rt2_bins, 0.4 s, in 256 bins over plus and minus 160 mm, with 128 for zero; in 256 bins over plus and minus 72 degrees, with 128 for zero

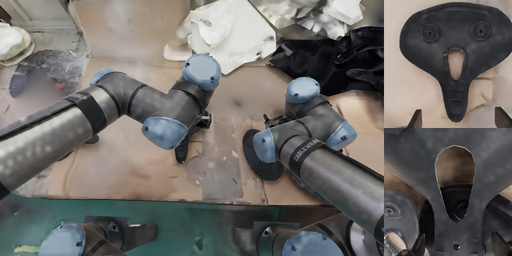R 363 -395 62, -7 -32 -94, 96 23 -15, 80. L 358 21 173, 8 19 -98, 1 -98 -18, 86. Camera 72 -33 753, 45 4 -89, 3 -100 -3

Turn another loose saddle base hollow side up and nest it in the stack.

0 128 128 128 128 128 128 21 127 127 135 128 128 128 6
